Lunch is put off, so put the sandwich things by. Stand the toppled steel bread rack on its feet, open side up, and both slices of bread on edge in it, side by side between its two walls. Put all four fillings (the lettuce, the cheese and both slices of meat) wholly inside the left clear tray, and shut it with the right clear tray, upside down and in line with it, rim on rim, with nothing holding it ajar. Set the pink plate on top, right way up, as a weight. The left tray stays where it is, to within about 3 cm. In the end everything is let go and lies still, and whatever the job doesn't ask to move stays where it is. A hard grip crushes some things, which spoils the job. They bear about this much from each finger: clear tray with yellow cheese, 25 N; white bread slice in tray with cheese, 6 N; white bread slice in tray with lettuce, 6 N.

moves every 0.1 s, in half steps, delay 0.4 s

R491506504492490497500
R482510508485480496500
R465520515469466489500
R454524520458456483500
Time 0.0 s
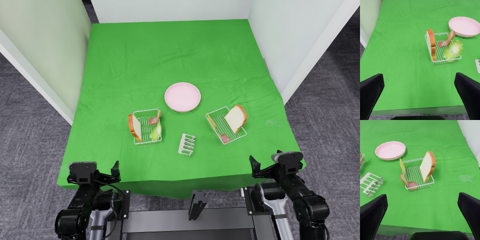C559 R576675314482550585598501520100 L431677306496551586600503503100

R440532526447448473500
R430540530442442466500
R419548535442440458500
R408552538441438456500
R397560549448440451500
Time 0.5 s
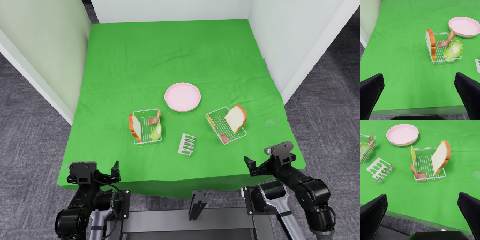C559 R569679317469569565591501542100 L431677306496551586600503503100

R390564557453440448500
R378570560464442452500
R375572563473444459500
R375572563483450466500
R375570563491452474500
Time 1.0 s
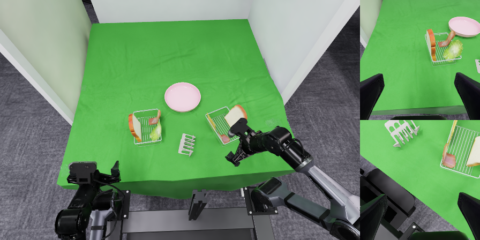C559 R551689324475594521569502573100 L431677306496551586600503503100

R384566559496458480500
R393562555500462485500
R412550547502468488500
R426542541503474492500
R447530529502480495500
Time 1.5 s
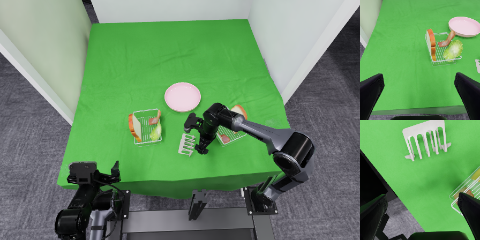C559 R524705337496600499539503592100 L431677306496551586600503503100

R461524521502486495500
R481514512500490496500
R493506505500494496500
R503502501500496496500
R504500500
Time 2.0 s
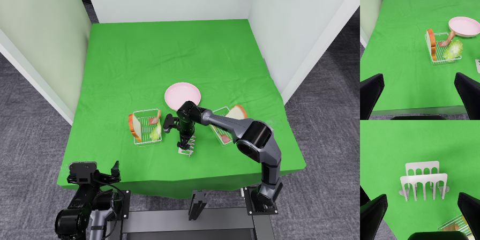C559 R506715346500600500522501597100 L431677306496551586600503503100

R506500499
R506500499
R504500500
hold
hold
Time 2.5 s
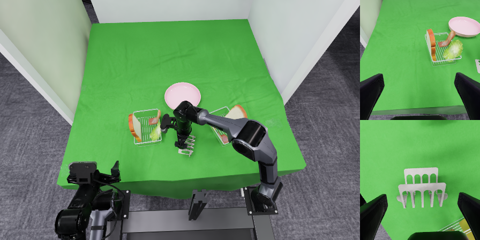C559 R504716347500600500520500598100 L431677306496551586600503503100

hold
hold
R502516499
R502532499
R502548499500498500500
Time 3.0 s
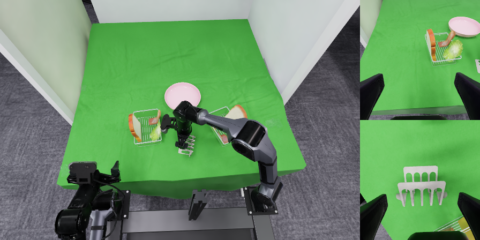C559 R505716347502600500519500598100 L431677306496551586600503503100

R503556501
R501550502
R500542504
R498526505
R498514505
R500506504
R500504504
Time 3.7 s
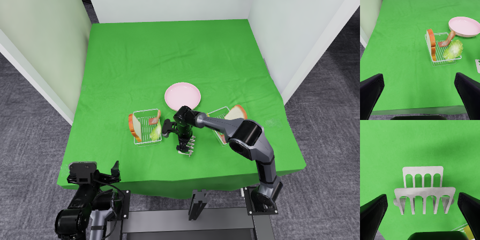C559 R506724346504600499518501598100 L431677306496551586600503503100

R501504502
hold
hold
hold
hold
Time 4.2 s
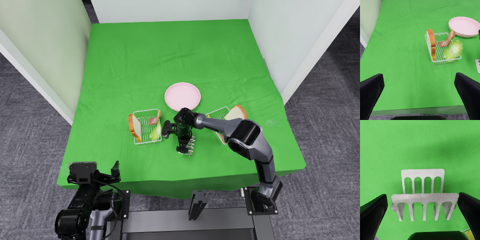C559 R506727347503600499518500598100 L431677306496551586600503503100

hold
R500498500500500500471
R500498500500500500471
R500498500500500500484
R500498500500500500494
R500498500500500500495
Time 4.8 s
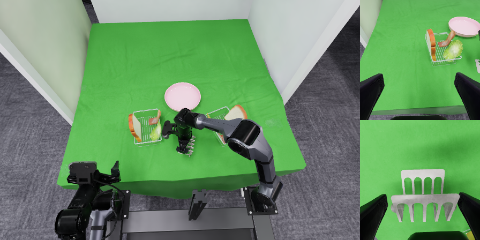C559 R506727347503600499518500598094 L431677306496551586600503503100

R500498500500500500495
R500480500500500500505
R500460500
R500446496516492506500
R502440490534486513500
R502458480550474529500
R494480476559466540500
R491490474554462553500
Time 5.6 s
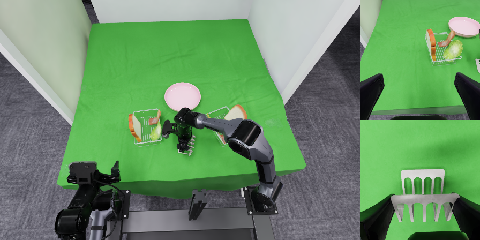C559 R506725347502600500518499598077 L431677306496551586600503503100

R486492473544460561500
R485488471528462569500
R482484469516464572500
R486482469499472572500
R487480466485474572500
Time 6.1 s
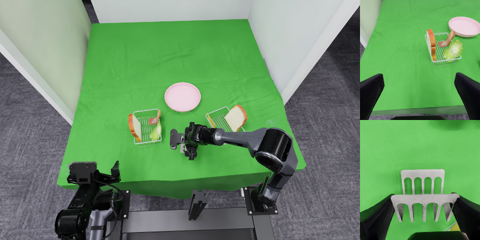C559 R509720341475592532500467594077 L431677306496551586600503503100

R489482459468478571500
R490482456456480569500
R491486460448484562500
R494488466447486554500
R495506474458490540500
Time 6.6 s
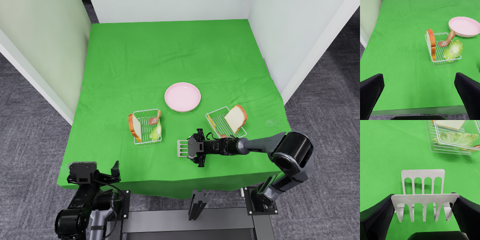C559 R509720336435572525498465594077 L431677306496551586600503503100

R498522481467494530500
R498530490481496517500
R498530495491498510500
R496518500499500507500
R495504504501502506500
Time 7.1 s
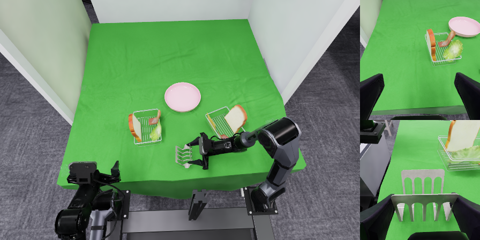C559 R508721329411546499497498600077 L431677306496551586600503503100

R497498508
R497498508
R498498505
R498498505
R498498505
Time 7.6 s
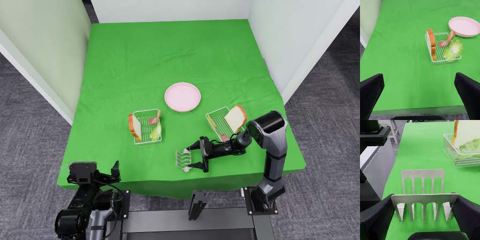C559 R508725328410543495495501600077 L431677306496551586600503503100

R499498503
hold
hold
hold
hold
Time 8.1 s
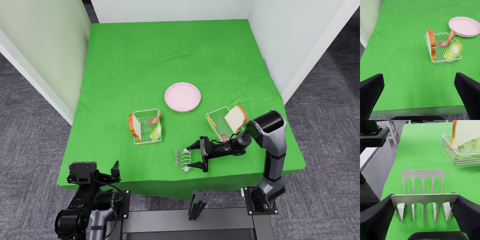C559 R508725328410543496497501600077 L431677306496551586600503503100

R500500500500498500524
R500500500500498500524
R500500500500500500515
hold
hold
hold
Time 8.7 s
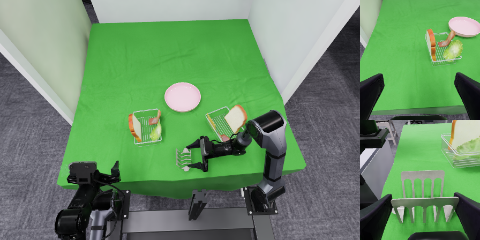C559 R508724329409542497497501600098 L431677306496551586600503503100

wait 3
R506482499
R515464500
R529432502503502497500
R544414501506504493500
R558422503526520484500
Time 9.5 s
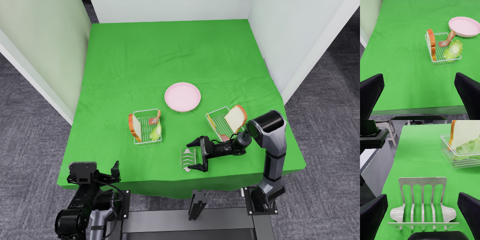C559 R508724329409542497497501600099 L431677306496551586600503503100

R568440505546534476500
R580456513561548469500
R586458522568554466500
R601458530555558467500 L503506512490502498500
R612456536542562466500 L503510523479502496500
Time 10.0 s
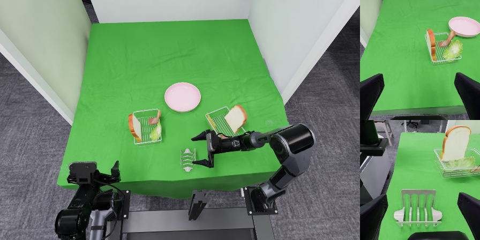C559 R515707330411545510504487599099 L431677306496551586600503503100

R620472555505568467500 L508518542465502494500
R623490566477572468500 L510518559457502491500
R612504578457574475500 L516522582450502489500
R576504554466550487500 L515512563466500491500
R570506557458548490500 L516518576463498490500
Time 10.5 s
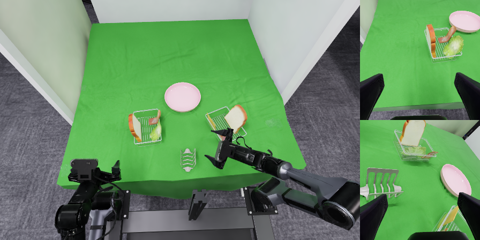C559 R534697336436550559531447579099 L431680308497561579600502502100

R576516565446550495500 L518528597462496488500
R589516579434560498500 L521540624458494488500
R587518580429558511500 L527542637466492487500
R586518578428558520500 L528542640475490487500
R582514573435548531500 L526538630484488487500
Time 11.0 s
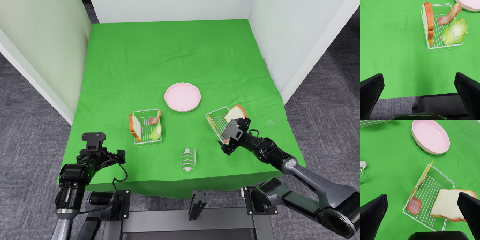C559 R553697351470572562558462572099 L434686322502584554600497501100

R573512568441540539500 L526538620490488487500
R562508556453528542500 L522528600495488489500
R549506546462520543500 L520524585500490491500
R533502531474512535500 L516518567501492493500
R521500524482506530500 L514512553501492493500
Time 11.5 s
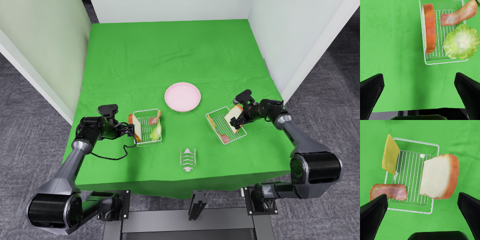C559 R569700368480591536584498553099 L438695346505593535599492508100

R508498509488502518500 L511504535502494495500
R500496500494500511500 L509500520503496497500
R495494493496498506500 L507498510
R495494493 L506498508
R495496493 L504498509
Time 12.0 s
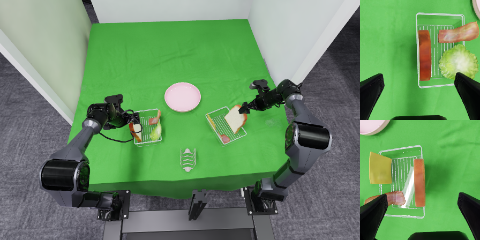C559 R580702379462590521588528538099 L440701360507594534598488513100

R496496495 L503498507
R496496495 L503498507
R498496496 L504498505
L503498503
hold
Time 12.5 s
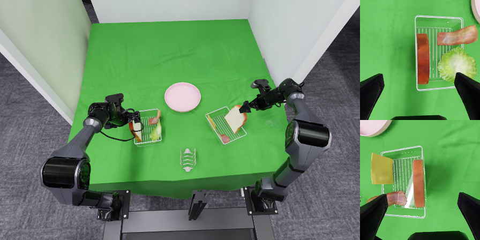C559 R579702379460590520588530538099 L440701361507594534598488514100

hold
hold
hold
R493514503500500500460 L502514505500500500460
R487526506500498500460 L505528511500500500460
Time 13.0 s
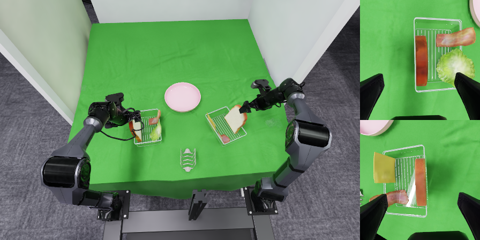C559 R579702378459589519587531538099 L441700361507593535598487514100

R479542507502498499460 L509542516498498501460
R475554507502498499466 L509550516498498501465
R472556510502500499479 L507554512498500501477
R474552511502500499492 L502552510498500501491
R479544511 L501544506
R482538510 L501538506
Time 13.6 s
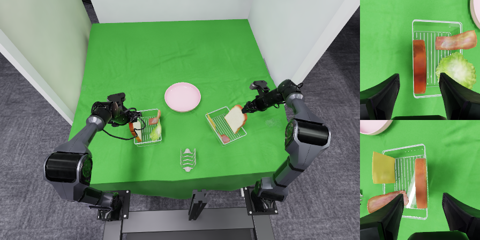C559 R578705379459589519587532538047 L442704364507593536598487515048

R488526507 L500524500
R493516503 L500516496
R496510500 L500508491
R496508500 L500508491
R496508500 L500508491
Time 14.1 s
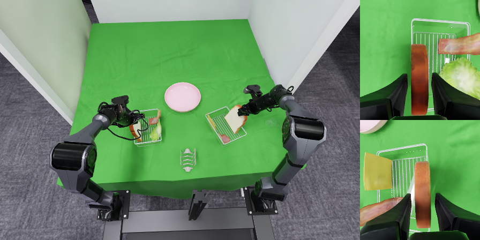C559 R574713380459589519587532538033 L443712367507593535598486516033

R496508500 L499508492
R497508499 L499506494
R497506499 L498502496
hold
hold
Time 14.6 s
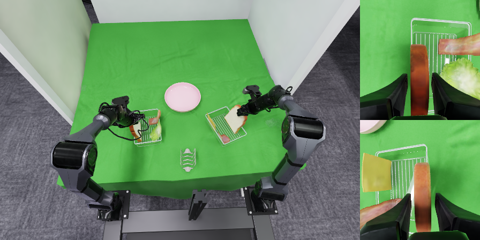C559 R573714381459589519587532539033 L443713367507593535598486516033

hold
hold
R500500500500500500481 L500500500500500500486
R500500500498500501481 L500500500500500500486
R500500500498500501490 L499500498500500500492
hold
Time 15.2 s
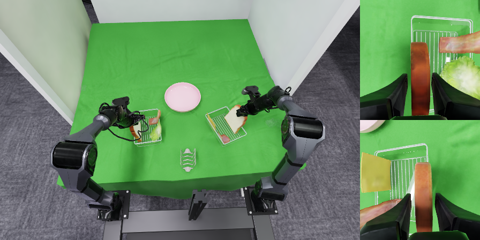C559 R573715381459589519587531539033 L443714367507594535598487515033

hold
hold
hold
hold
hold
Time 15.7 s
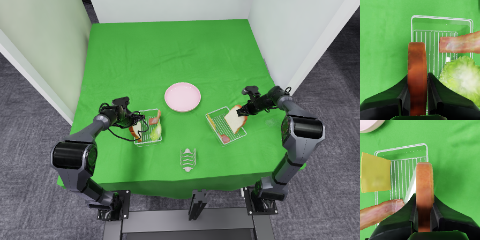C559 R573715381459589519587531539015 L443714367507594535598487515020

hold
R500478500 L502480499
R499456498 L502460499
R495422493498504495500 L504426498499502503500
R490394487498506490500 L506396499502504504500
R480394474498520479500 L514370492502516510500
R474408461495534469500 L520356480501526517500
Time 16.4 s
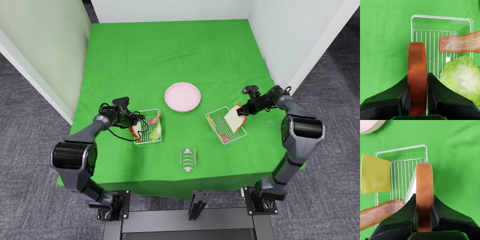C559 R573714381459589519587532538015 L443713366507594534598487515020

R473428457499542468500 L554388454498524516500
R478438459503546468500 L587422434497516512500
R486448467510540474500 L612462421494506507500
R487456471513534479500 L620480419495500504500
R494468476511526484500 L621486423
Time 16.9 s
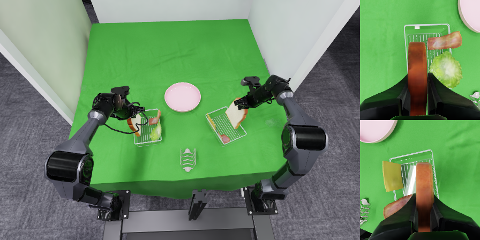C559 R569697378471594521594523526015 L447693365507594534599491506020

R496474482510520489500 L621486423
R502484488508512492500 L618490426505496502500
R505490491505506496500 L618492431507496501500
R507494495 L609506439507494501500
R507494495 L601518447506494499500
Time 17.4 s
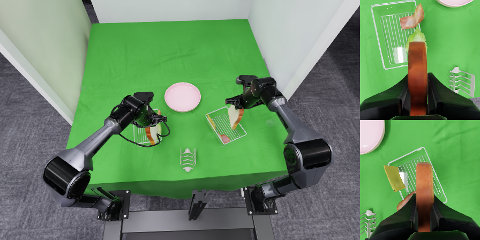C559 R564688372492595530600508503015 L472687348505595529600495498020

R505494496 L583524460504494500500
R505494496 L571524469504494500500
R503494497 L556518482504496498500
R502496499 L545512489505496498500
L530504498505498498500
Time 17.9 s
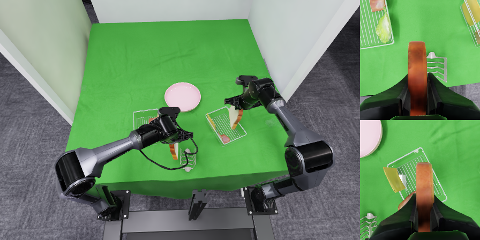C559 R564687371495595531600506499015 L495689333505595532600496498020

L518498505506498499500
L508494509
L507492510
L507492510
L507492510
